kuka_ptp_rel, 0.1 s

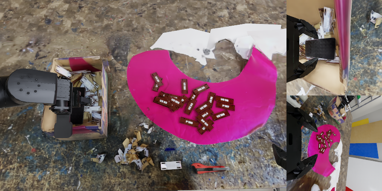R joints 23 -24 -70 -151 5 76 97, 266 -435 247, 74 35 -58, 39 -92 -6, 95. L joints 61 136 42 -113 -25 -14 -59, 451 235 59, 26 20 -94, -6 98 19, 80. Camera 162 -47 748, 42 -1 -91, -2 -100 0

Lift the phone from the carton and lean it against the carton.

L: PTP_REL {A1 -0.08, A2 -0.09, A3 -0.01, A4 -0.21, A5 -0.23, A6 0.24, A7 -0.06}
L: GRIP(39.7)
